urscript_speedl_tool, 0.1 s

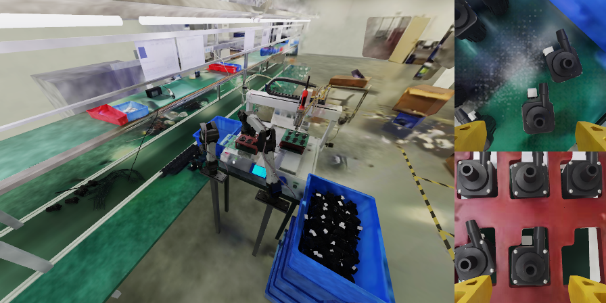R 175 699 1038, 26 87 41, 87 -2 -50, 51. L -190 891 1064, -9 90 42, 97 -3 26, 58. Camera 1052, 0 64 77, 100 0 0

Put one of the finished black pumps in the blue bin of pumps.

speedl(in_tool([-0.004, -0.003, 0.010, 0.00, 0.00, 0.00]), a=5) # right
rq_move(122) # right
speedl(in_tool([-0.019, 0.010, 0.042, 0.01, 0.00, -0.03]), a=5) # left
rq_move(98) # left
